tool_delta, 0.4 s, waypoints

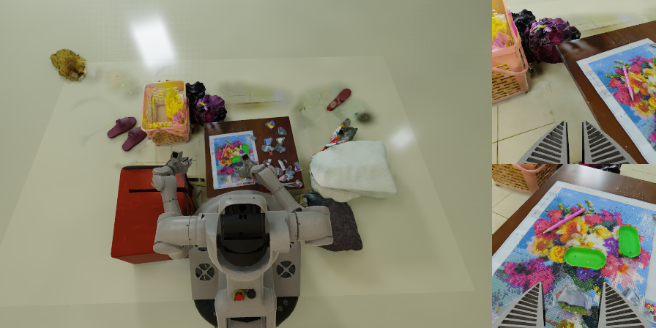R -39 1417 720, -33 79 52, 85 0 53, 70. L -340 1352 731, 20 72 67, 96 -1 -28, 17. Camera 1484, 0 89 46, 100 0 0

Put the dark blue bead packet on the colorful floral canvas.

R442649480505506497502 L500500500500500500501
